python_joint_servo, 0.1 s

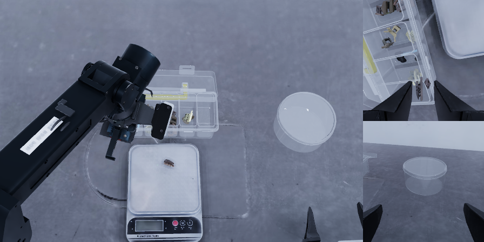R joints 0 1 1 -13 -5 -3, 238 -291 112, 97 8 -22, 9 -99 4, 88. L joints -30 119 107 -63 -7 76, 417 100 94, 26 0 -97, -94 25 -25, 22. Camera 8 14 892, 46 -3 -89, 2 -100 4
right.servo_j([-0.007, 0.012, 0.012, -0.220, -0.084, -0.054])
right.gripper.move(0.088)
left.servo_j([-0.532, 2.073, 1.873, -1.103, -0.126, 1.328])
left.gripper.move(0.022)

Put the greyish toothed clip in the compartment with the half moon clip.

left.servo_j([-0.485, 2.061, 1.855, -1.029, -0.148, 1.195])
left.gripper.move(0.017)
